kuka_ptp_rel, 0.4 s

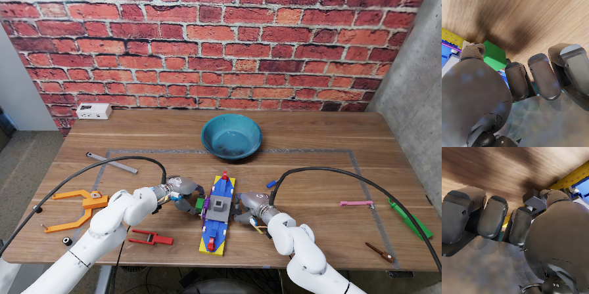R joints -53 -40 -40 -121 -42 -36 17, 491 -37 33, 10 46 -88, -99 16 -2, 19, tips -17 -142 245, -16 -170 246, -3 -137 150, 18 -140 143, 34 -151 127. L joints 49 45 27 -109 41 3 -20, 512 101 43, -5 -27 -96, 99 -14 -1, 37, tips -47 143 238, -47 190 238, -19 146 142, 0 150 131, 19 159 122. Camera 41 8 890, 66 1 -75, 2 -100 0

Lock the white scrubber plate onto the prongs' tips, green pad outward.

R: GRIP(0.0)
L: PTP_REL {A1 -0.02, A2 -0.09, A3 0.19, A4 0.57, A5 0.11, A6 -0.37, A7 0.60}
L: GRIP(0.0)
